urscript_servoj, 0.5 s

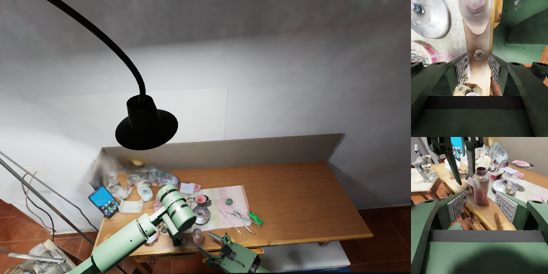R joints 95 -80 19 69 -70 -14 -93, 369 4 69, 54 67 -50, 78 -63 0, 59. L joints -97 -111 142 -78 7 98 34, 394 108 62, 0 -1 -100, -100 -4 0, 40. Torso joints 368. Base. Camera 111 -1 903, 71 0 -70, -1 -100 -1
servoj([1.6618, -1.3889, 0.3244, 1.2105, -1.2161, -0.2422, -1.6283]) # right
rq_move(80) # right
servoj([-1.6869, -1.9335, 2.4870, -1.3569, 0.1235, 1.7085, 0.5906]) # left
rq_move(135) # left
set_torso([0.368])
set_base([0.000, 0.000, 0.0000])

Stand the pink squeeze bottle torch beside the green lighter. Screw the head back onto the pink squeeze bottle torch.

rq_move(75) # right
servoj([-1.6820, -1.9289, 2.4868, -1.3508, 0.1246, 1.6959, 0.5906]) # left
rq_move(129) # left
set_base([0.000, 0.000, -0.0001])
